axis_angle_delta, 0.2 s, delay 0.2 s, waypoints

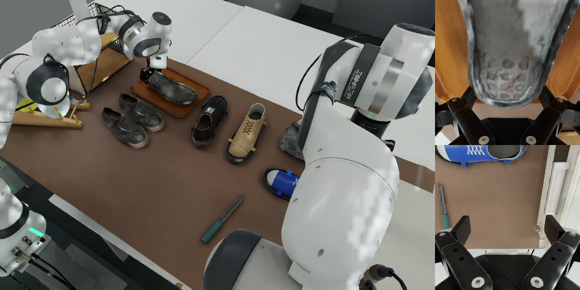R 532 -427 318, -16 -1 -99, 0 -100 1, 87. L 762 438 29, 0 33 -94, -100 6 2, 85. Camera -6 -375 965, 51 31 -80, 52 -85 1

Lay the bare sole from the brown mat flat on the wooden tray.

left position: 0.7 0.3 -0.9; rotation: 0.63 -0.28 -0.73 3.2; gripper: 4.5
